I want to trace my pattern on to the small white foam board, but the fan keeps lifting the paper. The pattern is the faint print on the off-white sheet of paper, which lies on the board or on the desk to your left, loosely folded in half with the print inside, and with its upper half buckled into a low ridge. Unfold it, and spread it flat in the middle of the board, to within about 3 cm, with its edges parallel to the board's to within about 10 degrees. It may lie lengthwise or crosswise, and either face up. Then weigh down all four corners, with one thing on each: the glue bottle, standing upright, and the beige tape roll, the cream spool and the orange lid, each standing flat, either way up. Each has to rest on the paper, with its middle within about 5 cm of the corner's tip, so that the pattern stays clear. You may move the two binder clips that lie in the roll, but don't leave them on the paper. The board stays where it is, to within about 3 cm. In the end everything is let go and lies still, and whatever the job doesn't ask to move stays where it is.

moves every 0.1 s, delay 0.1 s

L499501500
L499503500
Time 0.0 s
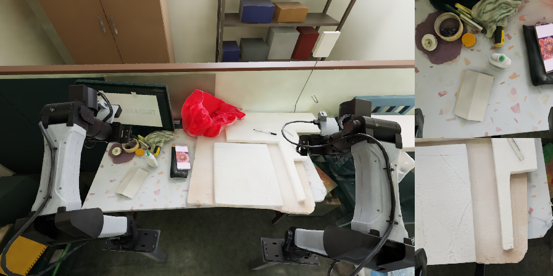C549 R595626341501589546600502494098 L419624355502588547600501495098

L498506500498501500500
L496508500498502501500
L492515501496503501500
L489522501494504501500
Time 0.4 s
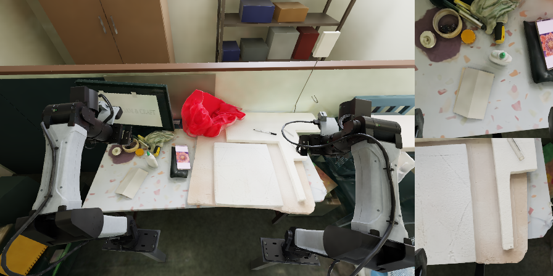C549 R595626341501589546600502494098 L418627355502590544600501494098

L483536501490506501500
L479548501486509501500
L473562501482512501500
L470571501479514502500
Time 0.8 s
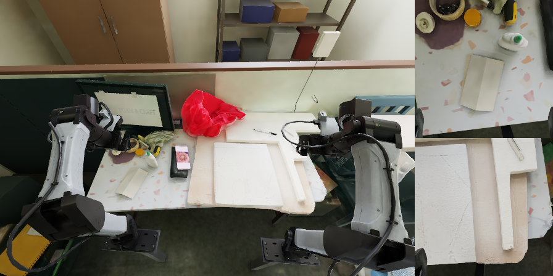C549 R595626341501589546600502494098 L410643355502596529599502489098

L468574499478516502500
L467574498478516503500
L470566497482514503500
L475560496485512503500
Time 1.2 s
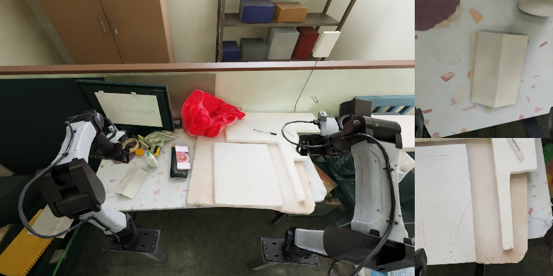C549 R595626341501589546600502494098 L401668355503600504597498476098

L484548496491508503500
L491540497496505502500
L496527496498502501500
L498519497
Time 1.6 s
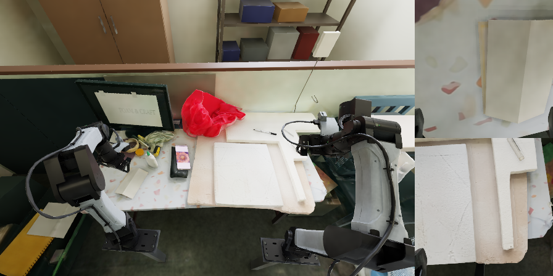C549 R595626341501589546600502494098 L398683354501600498595499469098

L498511498
L497506499
L497503499
L497502500
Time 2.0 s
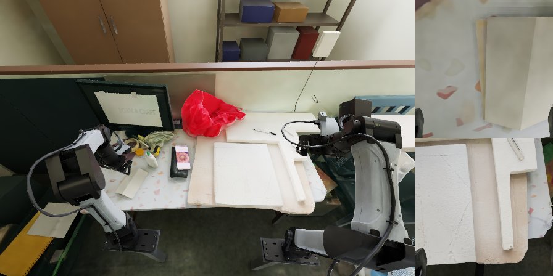C549 R595626341501589546600502494098 L397685354501600497595498469098

L497502500
L497502500
L498502500
hold
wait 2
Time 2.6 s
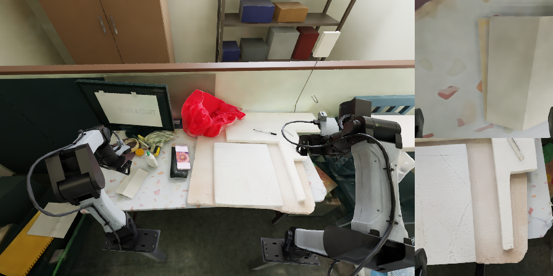C549 R595626341501589546600502494098 L397685354500600497595499469098

L500502500500500500486
L500503499500500500486
L500506497500500500460
L500509497500500500461
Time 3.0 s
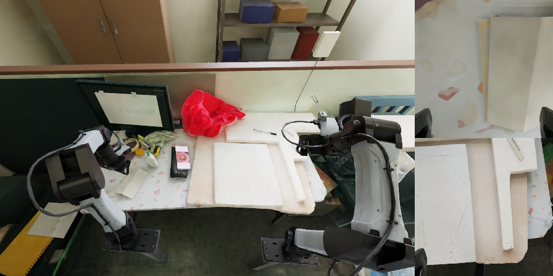C549 R595626341501589546600502494098 L397686354500600497595499469067

L499512496500500500460
L499515496499500500475
L500520494499500499489
L500523494
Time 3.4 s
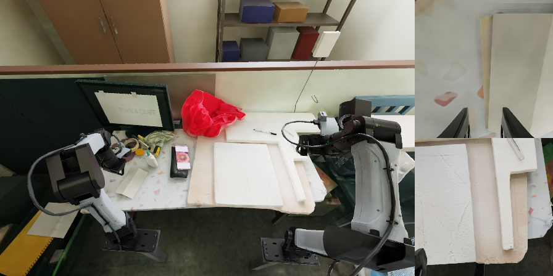C549 R595626341501589546600502494098 L396692353500600498595499469025

L501520495
L501516497
L501512498
L501511499
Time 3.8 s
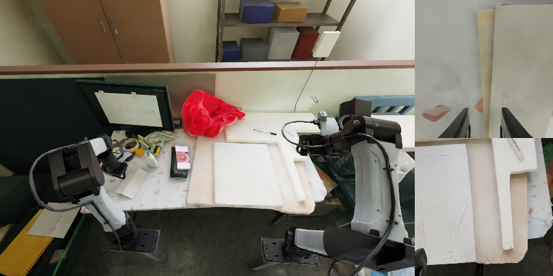C549 R595626341501589546600502494098 L396698351500600497595499469025

L502510499
L502509499
L502505499
L502502500
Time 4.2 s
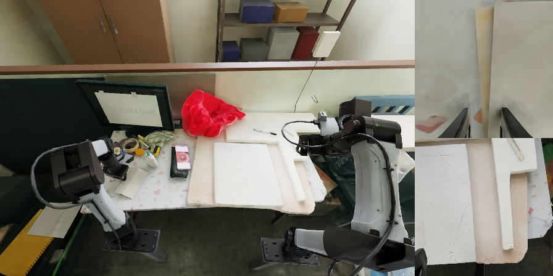C549 R595626341501589546600502494098 L396701351500600497595499469025

L502501500
L502501500
L502501500
L502501500
hold
L502501500
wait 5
L501501500500500500481
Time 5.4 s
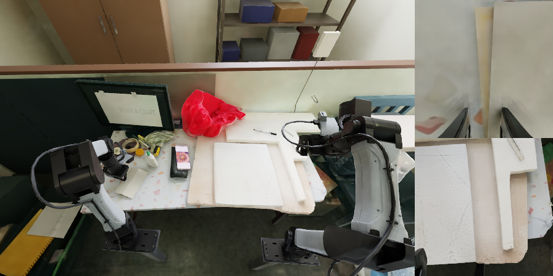C549 R595626341501589546600502494098 L396701351500600497595499469025

L501501499500500500481
L500500500500500500492
hold
hold
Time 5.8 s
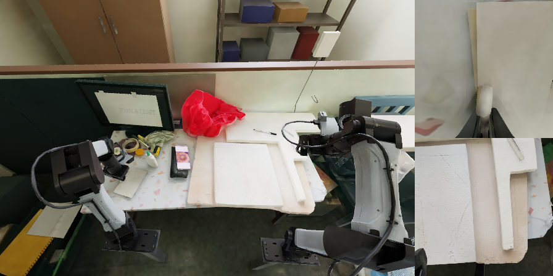C549 R595626341501589546600502494098 L396701351501600497595498469009

hold
hold
hold
hold
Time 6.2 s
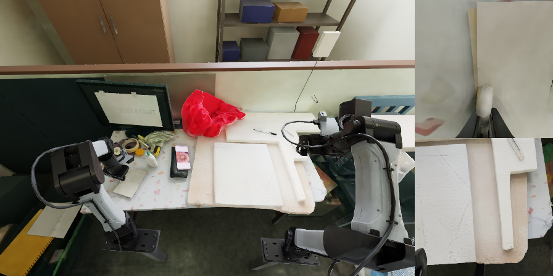C549 R595626341501589546600502494098 L396701351501600497595498469009

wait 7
L499498501
L499497501
L499492502
L499488502
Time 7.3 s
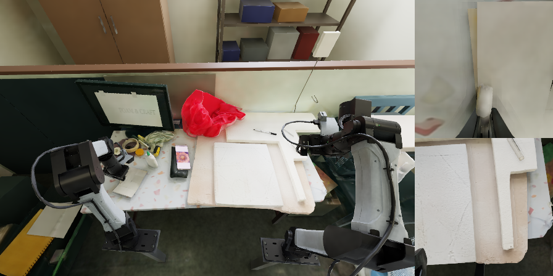C549 R595626341501589546600502494098 L396701351501600496595498469009

L498480502
L497472505
L497457508506500503500
L498445509509500504500
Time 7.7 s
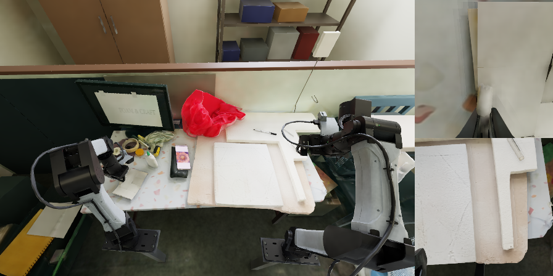C549 R595626341501589546600502494098 L398697348503600491595494470009

L501436507515498507500
L503433505519497509500
L513435500521496508500
L522439498520496507500
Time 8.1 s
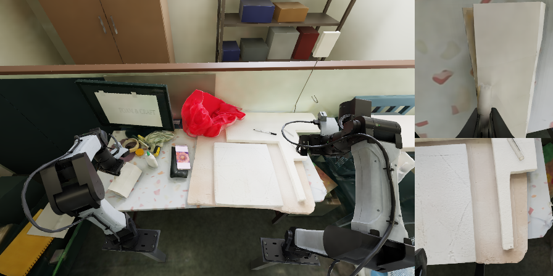C549 R595626341501589546600502494098 L399677348497600507596505471009

L539448495520494502500
L553456493520492498500
L567467495517491493500
L575476497514490489500
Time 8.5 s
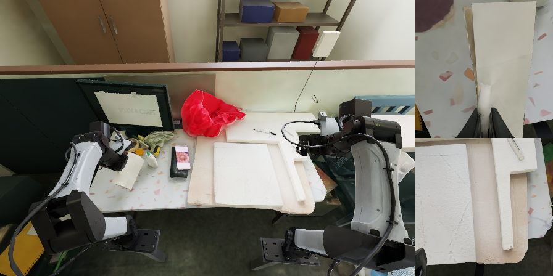C549 R595626341501589546600502494098 L415661347495596528595513473009

L579487502507489485500
L578493504501487483500
L577494508499486483500
L578490513500486483500
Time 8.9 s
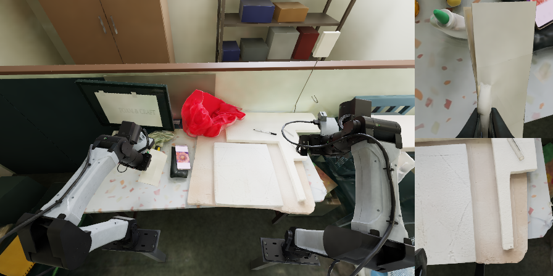C549 R595626341501589546600502494098 L443660347508595529596500473009

L579488517501486483500
L580489517501487484500
L580494516499488486500
L581498515497488489500
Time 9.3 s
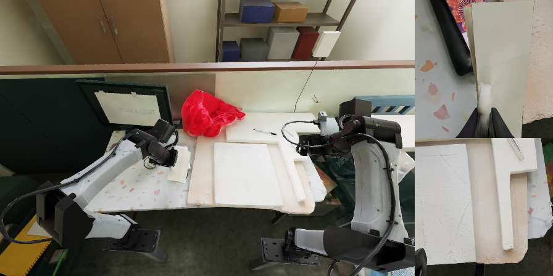C549 R595626341501589546600502494098 L471660350520594528597486478009

L581500515496489490500
L581502515497489490500
L576501514498490491500
L573500513498491492500
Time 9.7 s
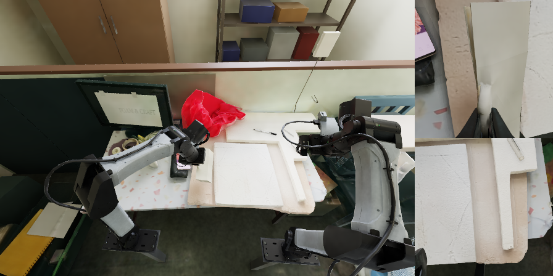C549 R595626341501589546600502494098 L499664352525594523596478485009

L562502513498492492500
L554504512498493492500
L535511509496494498500
L524515507495496503500
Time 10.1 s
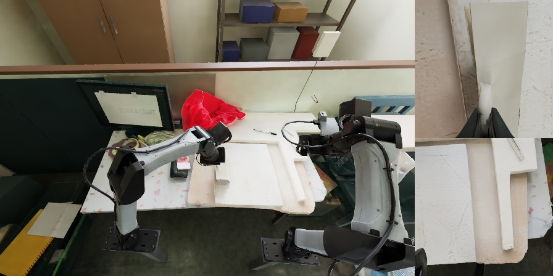C549 R595626341501589546600502494098 L517669355528594520596474491009

L508524503493497508500
L498529502492498510500
L494528502492498510500
L494524503493499509500
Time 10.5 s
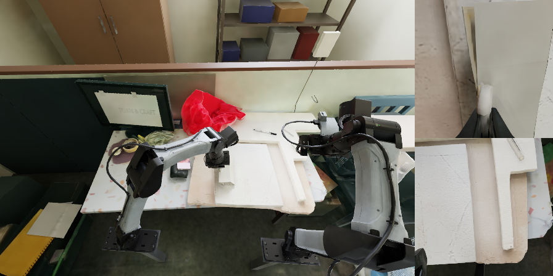C549 R595626341501589546600502494098 L516680354514599510599486495009

L496520504494499508500
L496518505494499508500
L496513507496499506500
L497510508497499504500
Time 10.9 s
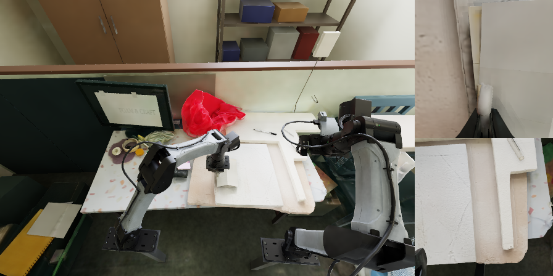C549 R595626341501589546600502494098 L514688353503600501600497496009

L498503508
L499501507
L499501507
L499501507
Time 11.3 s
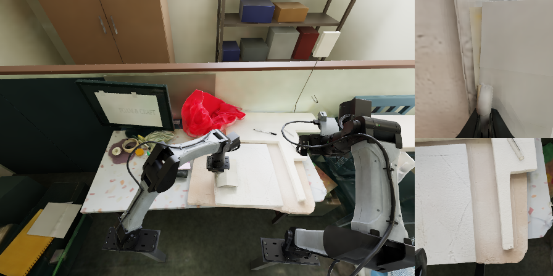C549 R595626341501589546600502494098 L514689353502600499600498496009

L499501507
L498501507
L498501506
L498500504
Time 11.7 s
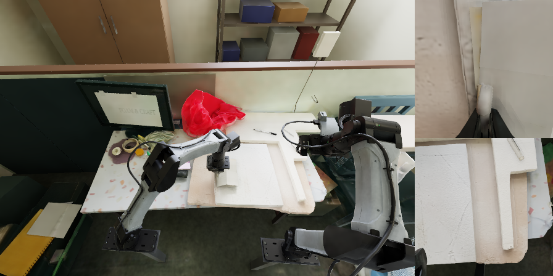C549 R595626341501589546600502494098 L514689354503600499600497496009

L498501503
L498501502
L498500502
L498500501
L498500501
L499500502
hold
L499500501501500501514
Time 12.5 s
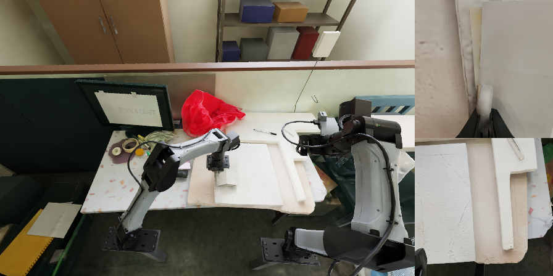C549 R595626341501589546600502494098 L514689354502600499600498496009

L499500501501500501514
L500500500500500500509
L502499498
L503498497
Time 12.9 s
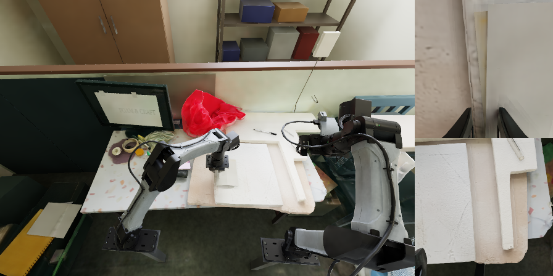C549 R595626341501589546600502494098 L513689355501600501600499497021

L503498497
L503498497
L503498497
L503497497
L502496497500500498500
L501493497502500497500
L500489497503500496500
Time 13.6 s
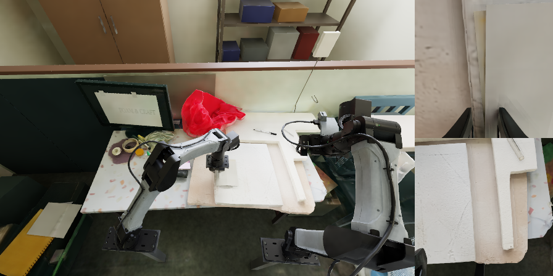C549 R595626341501589546600502494098 L514689355501600501600499497021

L497481495505500493500
L496473494507500491500
R499500500 L491462493511500487500
R497501500 L486456494515501484500
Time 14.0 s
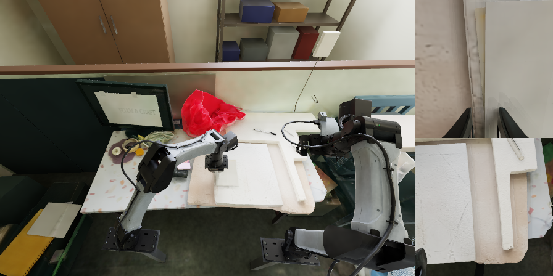C549 R595626341501589546600502494098 L513686355510599507599490496021

R494503501 L469459495515503489508
R491504501499500500500 L454465497515504495508
R484507502497500500500 L438477501515505500511
R480509503497501500500 L429484503516506502507
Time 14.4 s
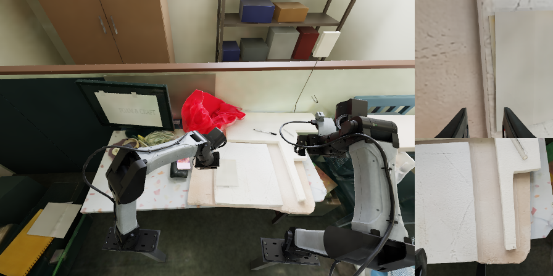C549 R592626342500589546600502496098 L502675354522595521597479491032

R467516505494501501500 L426489504518507503513
R458522507493502501500 L429491503521509504510
R444529510490503501500 L426495501522510505515
R436534512489505500500 L422497501522511506511
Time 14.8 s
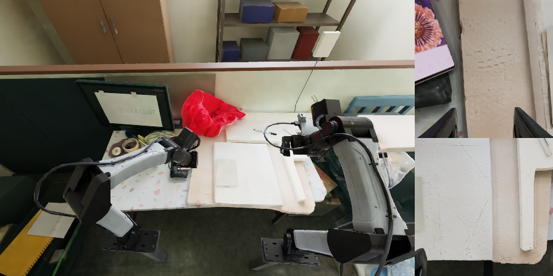C549 R576632344497592539600503501098 L479672357526589539596480483050

R431536513488506500500 L420498500522511506515
R431537513488508500500 L425498497522513506510
R430534514489508500500 L432497492520515506513
R428529517491508501500 L437496489518516505509
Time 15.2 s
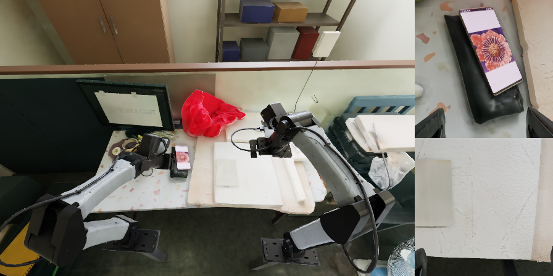C549 R552646348497597522600502502098 L450670361524578559597488477069

R426525518493507502500 L446492487517517504512
R426525517492506502500 L454488486517518503508
R432524514492504503500 L467488488517518502510
R438523510492504503500 L476490488516518502506
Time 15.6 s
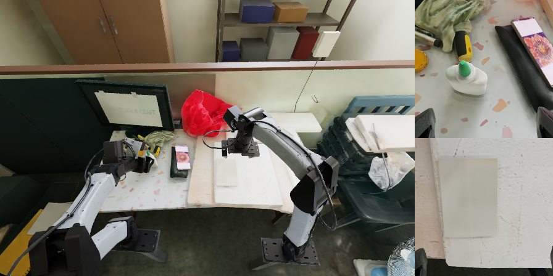C549 R527657355498599513600502500098 L427666359525568569596495471083

R453522506492503502500 L489500493512516501500
R463523504492503500500 L496506498510514501500
R478526502493502498500 L506518504506511500500
R487529501494502498500 L511525506503507499500
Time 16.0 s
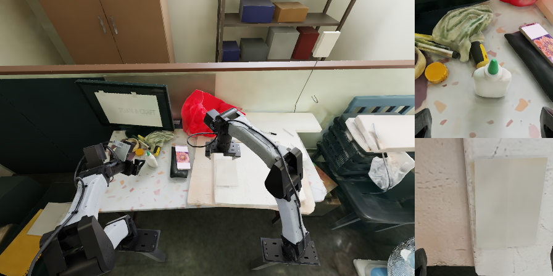C549 R516666357499600504600501498098 L421666360531560574592501461086

R493523499496501499500 L512524504500505498500
R495518498 L512521501498503497500
R497513496 L509513499499502498500
R498509496 L508509496
